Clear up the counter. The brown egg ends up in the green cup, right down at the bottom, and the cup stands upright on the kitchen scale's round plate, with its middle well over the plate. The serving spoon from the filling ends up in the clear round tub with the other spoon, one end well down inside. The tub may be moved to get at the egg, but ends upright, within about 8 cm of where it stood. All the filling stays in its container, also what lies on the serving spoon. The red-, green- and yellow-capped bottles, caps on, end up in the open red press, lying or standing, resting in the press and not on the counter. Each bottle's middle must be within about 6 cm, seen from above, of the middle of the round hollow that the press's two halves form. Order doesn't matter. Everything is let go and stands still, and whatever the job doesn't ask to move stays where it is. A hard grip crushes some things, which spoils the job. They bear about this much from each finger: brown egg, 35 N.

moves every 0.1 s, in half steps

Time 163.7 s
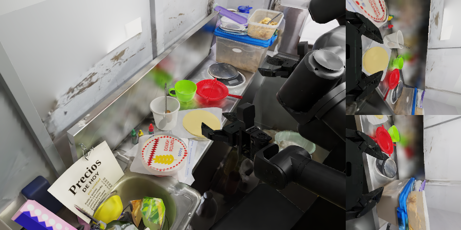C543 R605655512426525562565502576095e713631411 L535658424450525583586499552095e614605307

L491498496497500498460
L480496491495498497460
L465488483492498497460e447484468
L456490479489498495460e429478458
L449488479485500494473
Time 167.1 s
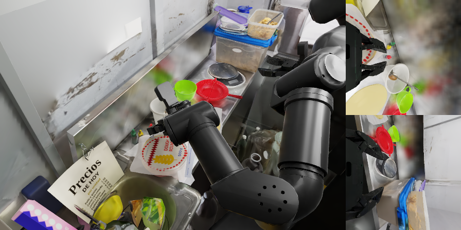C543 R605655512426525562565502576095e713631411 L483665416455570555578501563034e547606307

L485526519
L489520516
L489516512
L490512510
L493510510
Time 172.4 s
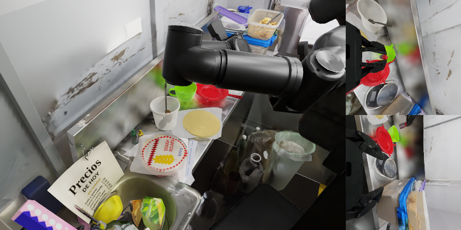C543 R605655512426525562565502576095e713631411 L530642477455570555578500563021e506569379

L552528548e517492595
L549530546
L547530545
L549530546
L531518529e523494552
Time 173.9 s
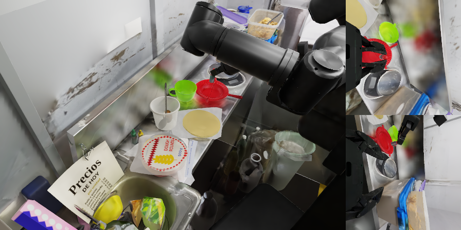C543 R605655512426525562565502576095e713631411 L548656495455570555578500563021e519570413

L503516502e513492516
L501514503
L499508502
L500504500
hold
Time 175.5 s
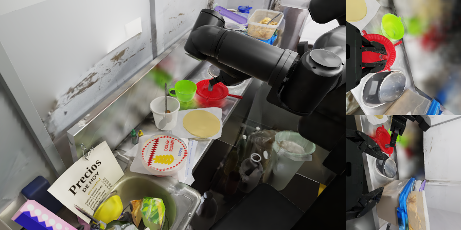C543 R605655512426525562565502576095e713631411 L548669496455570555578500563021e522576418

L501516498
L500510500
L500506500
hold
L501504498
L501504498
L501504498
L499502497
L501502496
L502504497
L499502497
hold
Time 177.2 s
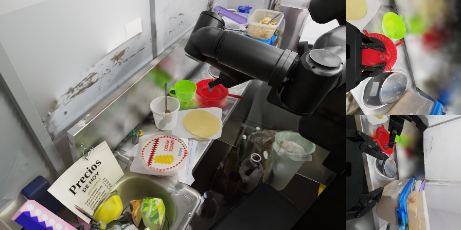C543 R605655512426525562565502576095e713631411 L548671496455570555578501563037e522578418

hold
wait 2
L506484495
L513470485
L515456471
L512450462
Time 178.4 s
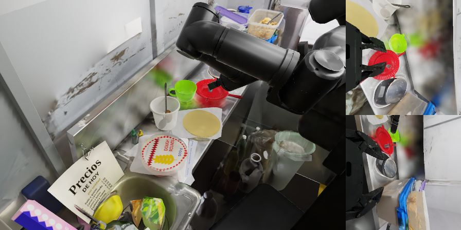C543 R605655512426525562565502576095e713631411 L543661477453570554576500565037e515569407

L458496434
L461498434500494500500
L460498431500494500500
L460500431498494499500e485478451
L459498433497494501500e486474449
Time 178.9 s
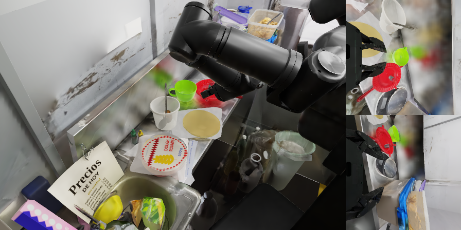C543 R605655512426525562565502576095e713631411 L534660461451570552573500568037e510564394

L461496434499494502500
L460498431
L460500431498494499500
L459498433497494501500
L461496434497494501500
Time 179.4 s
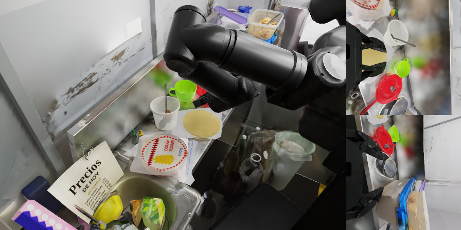C543 R605655512426525562565502576095e713631411 L524659445449570550570500571037e507560376

L459496433500494500500
L458494434500494500500
L454496432497492501500
L454494437499492502500e521466420
L454494437499494502500e526460430
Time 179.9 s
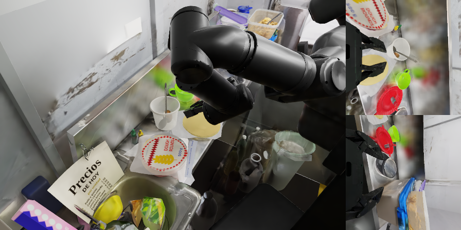C543 R605655512426525562565502576095e713631411 L514658430447570548567500574037e510552357

L451494437500494500500
L447492439499492502500
L443494439499492502500
L445494443499494502500
L438494442498492503500
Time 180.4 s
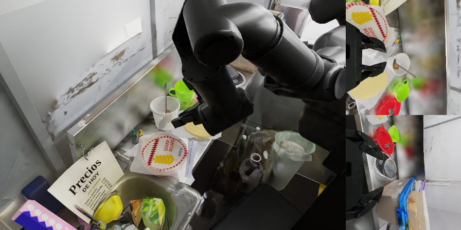C543 R605655512426525562565502576095e713631411 L502657416446570546564499577037e517540351

L437494447499492502500
L434494452499494502500
L431494455498494503500
L459496472e515488481
L464502482e506500480
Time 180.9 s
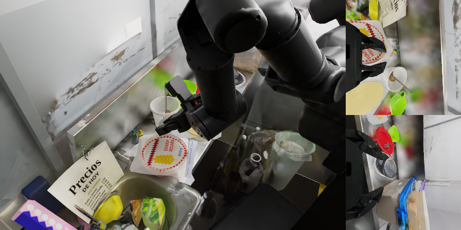C543 R605655512426525562565502576095e713631411 L489656407443570543561501579037e523534349

L460508487502498501500
L454508483
L476508489
L482510498498498499500
L485516504
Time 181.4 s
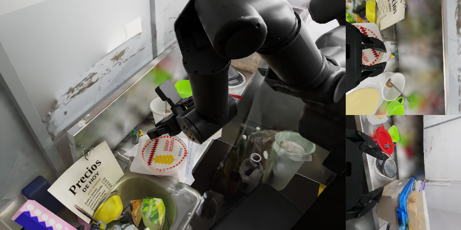C543 R605655512426525562565502576095e713631411 L482658405443570542560500580037e522535347

L484514509
L489514505
L491512503
L491512503
L491512503
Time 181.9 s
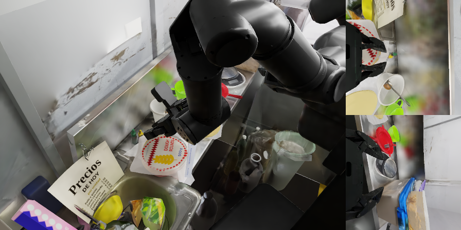C543 R605655512426525562565502576095e713631411 L479661407443570542560500580037e520538346

L491512503
L493508500
L498504499
hold
hold
L488518506500498500505
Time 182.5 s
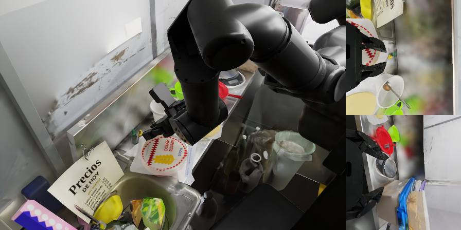C543 R605655512426525562565502576095e713631411 L477663408442570542559500580038e519541346

L478530514500498500505
L478530514
L482524512
L484522509
L487518508
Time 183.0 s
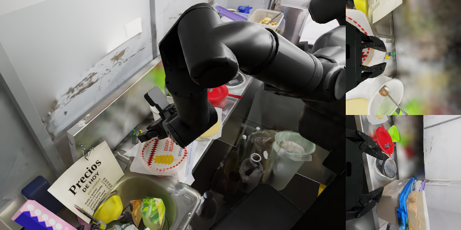C543 R605655512426525562565502576095e713631411 L473669411442570542559500581042e515548346

L489514505
L491512506
L492512504
L492512504
L492512504
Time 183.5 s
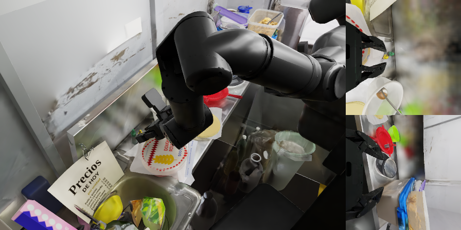C543 R605655512426525562565502576095e713631411 L471672413442570542559500581042e514551346

L493508503
L497504501
hold
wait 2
L501502498500500500494
L501502498500500500494
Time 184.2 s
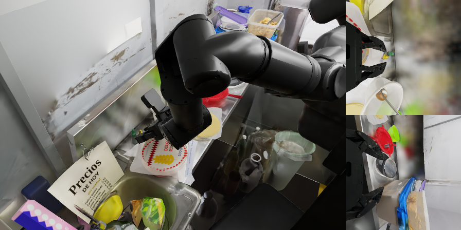C543 R605655512426525562565502576095e713631411 L470672413442570542559500581040e513552346

L500500500500500500488
L498500499500500500488
L498500499500500500488
L500500500500500500488
L500500500500500500488
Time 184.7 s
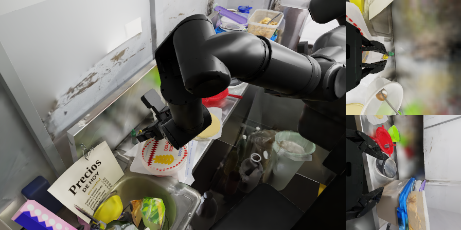C543 R605655512426525562565502576095e713631411 L470672413442570542559500581022e513552346

L500500500500500500488
L500500500500500500489
L500500500500500500494
L500500500500500500494
L507478497500500500494
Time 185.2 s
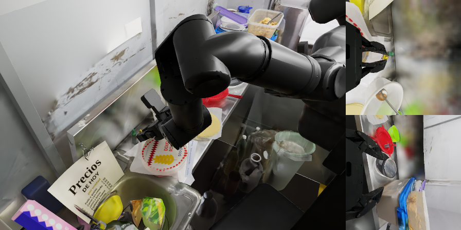C543 R605655512426525562565502576095e713631411 L470672412442570542559500581020e514550346

L512456496500500500504
L519424496
L525406495
L528390495
L532384493
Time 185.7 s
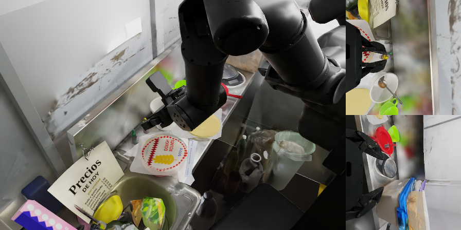C543 R605655512426525562565502576095e713631411 L477652411443571541559500581020e525532347

L538394512501506503500
L544408531501512503500
L546440549502518501500e554466481
L542462558503520502500e524490483
L545478562502520501500
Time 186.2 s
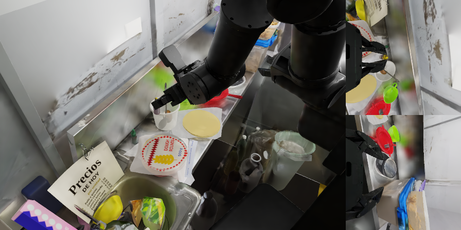C543 R605655512426525562565502576095e713631411 L487636419448570548568500573020e540519344

L547484562500520500500
L547490562500520500500
L547496562500520500500e482512502
L550502561500520500500e473518501
L549500563502522501500
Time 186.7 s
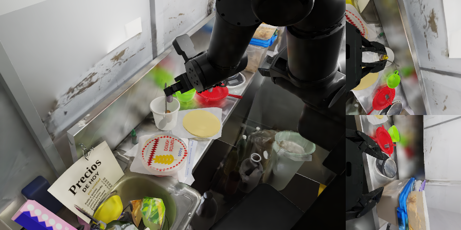C543 R605655512426525562565502576095e713631411 L499635434457570557580500561020e537520346

L547504562500522500500
L547508559500520500500
L547508559500520500500e462524520
L548510560500520500500e462526520
L546508563501520498500
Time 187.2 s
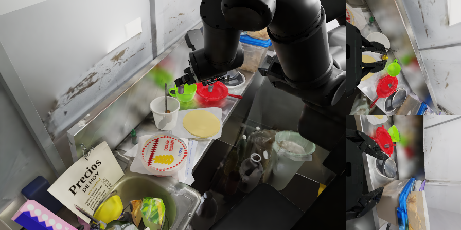C543 R605655512426525562565502576095e713631411 L510636449467570563589501546020e530525352

L548512560501520498500
L548512560500520500500
L548514560500520500500
L547514559500520500500e471524546
L548516557500520500500e473524547
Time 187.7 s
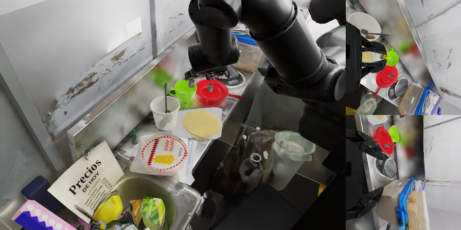C543 R605655512426525562565502576095e713631411 L522639464478570568595500530020e523529364

L547518559500520500500
L548522557500520500500
L546524556500520500500
L546526556498520499500
L545530555500520500500
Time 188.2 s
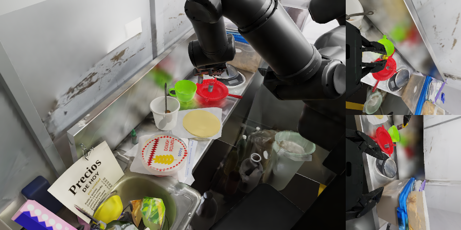C543 R605655512426525562565502576095e713631411 L533645478490570571599501514020e521533379

L544532552500520500500e488532560
L530522530498512499500e490524532
L524518529500510500500
L524522531500512500500
L527524531500512500500
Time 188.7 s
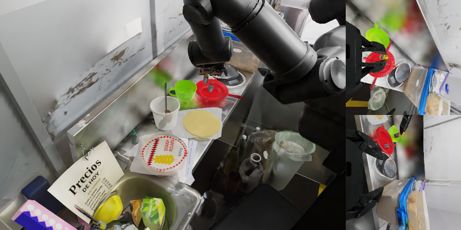C543 R605655512426525562565502576095e713631411 L540651487498570571600501502020e519538389

L516514519500506500500
L512516511
L506518509501504498500
L507520507
L504518505
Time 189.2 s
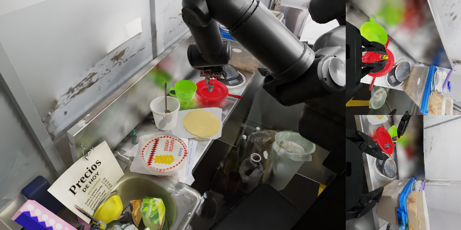C543 R605655512426525562565502576095e713631411 L542655489501570571600500499020e519541394

L505518503
L504514505
L504512505500502500500
L504512505
L504508505
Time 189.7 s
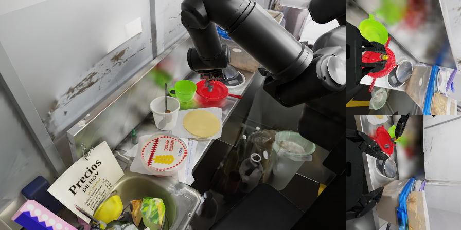C543 R605655512426525562565502576095e713631411 L542659490501570571600500498020e518544397

L503502502
L502498504
L502498504
L502498504
L502498501
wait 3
L501520503500510500500
L501536503500516500500
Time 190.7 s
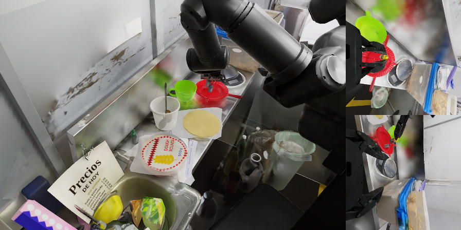C543 R605655512426525562565502576095e713631411 L543660491505570572600500493020e518545398

L492538497499510502500
L495532497
L498528499
L499528497
L498522496
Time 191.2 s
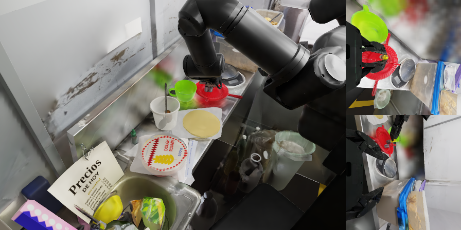C543 R605655512426525562565502576095e713631411 L543667491507570571599500490020e517550401

L498520496
L497518498498502499500
L498520499
L497518498
L499514497
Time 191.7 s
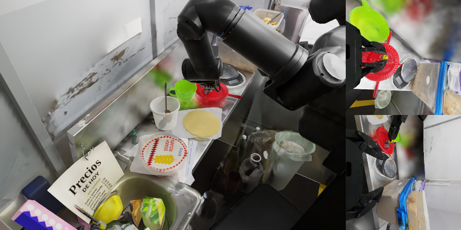C543 R605655512426525562565502576095e713631411 L543671491508570571599500489020e517553402

L497508498
L497504498
L498504496
L498504496
L498504496
L499504497
L499504497
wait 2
L499502497499500502519
L499502497499500502519
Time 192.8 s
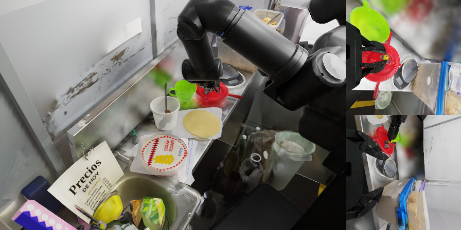C543 R605655512426525562565502576095e713631411 L542671491507570571599500489028e517553403

L501500498500500500515
L502496504501500498506
L502496504
L501496503
L501496503
hold
L500480490
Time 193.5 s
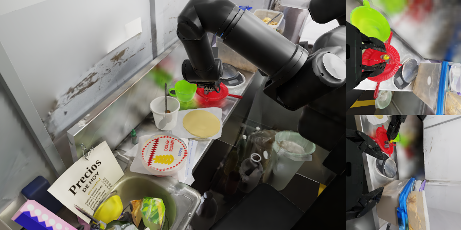C543 R605655512426525562565502576095e713631411 L543671490508570571599500489038e517552401

L497462476
L487434452501494503500
L482414434501488503500
L478406426500482500500
L473406426500476500500e508442372
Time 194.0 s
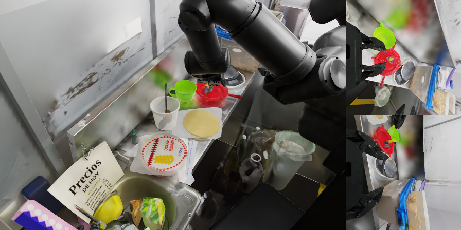C543 R605655512426525562565502576095e713631411 L539654476500571571600500499038e517539383

L469418428502476501500e511458371
L471426434503476499500
L464448436500478500500
L462460442502480501500
L456476443502480501500e517502412
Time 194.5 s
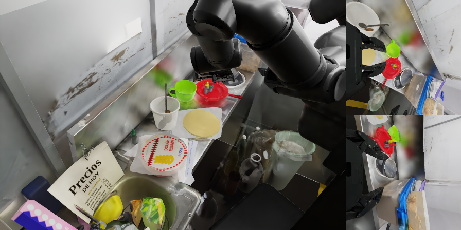C543 R605655512426525562565502576095e713631411 L531640460486570570598500519038e522532357

L456486441500480500500e516510416
L452494443500480500500
L451498444500480500500
L448506445500482500500
L449510448502482501500
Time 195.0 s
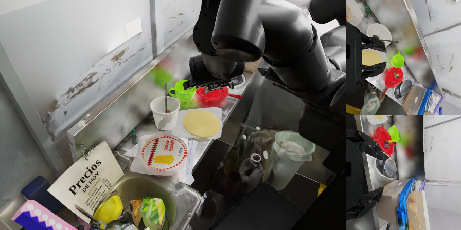C543 R605655512426525562565502576095e713631411 L519639446475570567594500535038e527533341

L447516446500482500500e514510459
L448520445498482499500e513510463
L446520448500482500500
L446520448500482500500
L447522446498482499500
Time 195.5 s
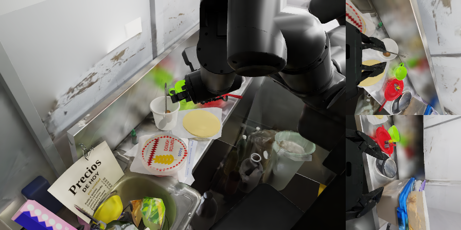C543 R605655512426525562565502576095e713631411 L506644433465570562588500548038e529534335

L444522447500484500500
L446522448500484500500
L445524445498482499500
L446522448500482500500
L446522448499482502500
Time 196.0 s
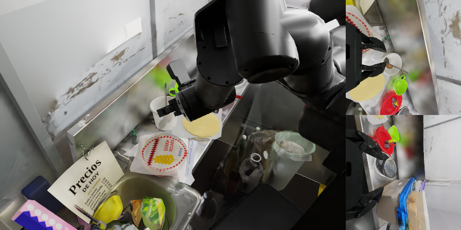C543 R605655512426525562565502576095e713631411 L492649421456570557580500561038e530535332

L449524448498484499500
L449522448498484499500
L445522445500482500500
L449524448500484500500
L469516467500490500500
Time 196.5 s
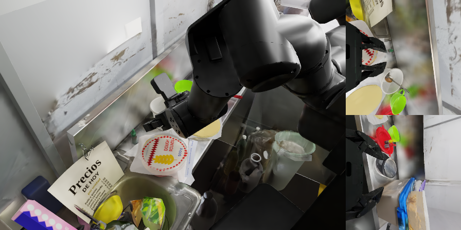C543 R605655512426525562565502576095e713631411 L480654409449570551571500571038e529538330

L471518478500492500500
L466524482498492499500
L465526481498490499500
L481516489
L487514501
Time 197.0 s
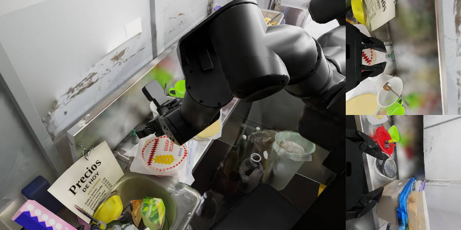C543 R605655512426525562565502576095e713631411 L473658406447570547567500575038e527542330

L487516505
L487518505
L489516505
L491514503
L492512504
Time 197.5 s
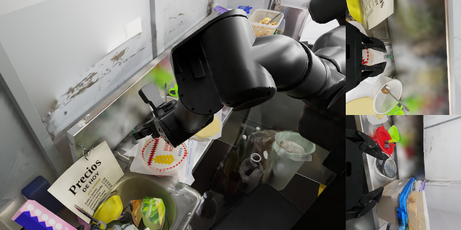C543 R605655512426525562565502576095e713631411 L471662408447570547566500575038e524546330

L491512503
L492512504
L494508501
L498504499
hold
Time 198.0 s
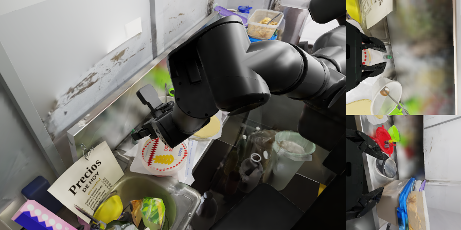C543 R605655512426525562565502576095e713631411 L469663408446570547566500575038e523549330

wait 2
L489518509500498500505
L479530520500498500505
L479530520
L481522516
L485518511
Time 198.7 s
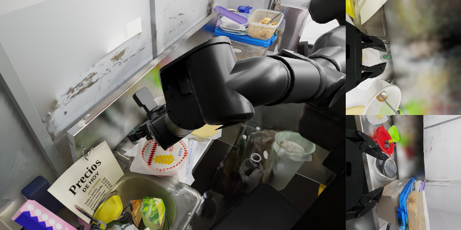C543 R605655512426525562565502576095e713631411 L465669412446570547566500575042e519556330

L488516511
L490512508
L490512508
L491510506
L491510506
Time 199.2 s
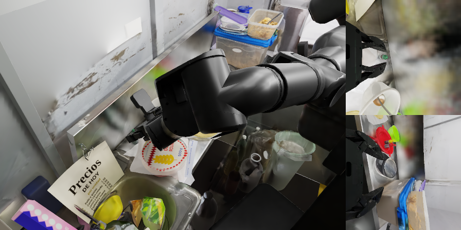C543 R605655512426525562565502576095e713631411 L463672414446570547566500575042e518561330

L491510506
L495508504
hold
hold
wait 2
L500500500500500500494
